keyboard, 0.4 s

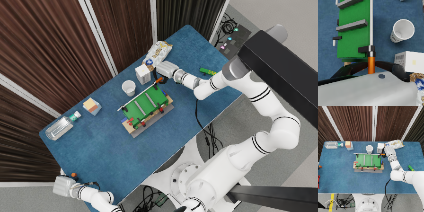R -5 1016 493, -38 87 -32, -63 1 77, 13, tips -9 82 127, -8 119 133, -15 88 81, -33 87 76, -52 92 73. L -445 1168 26, 2 94 34, -100 -1 9, 29, tips -7 72 137, -6 124 144, 6 89 89, 23 90 84, 42 97 82. Camera 1201, 0 94 33, 100 0 0

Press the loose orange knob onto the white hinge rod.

R> x13 L> z7
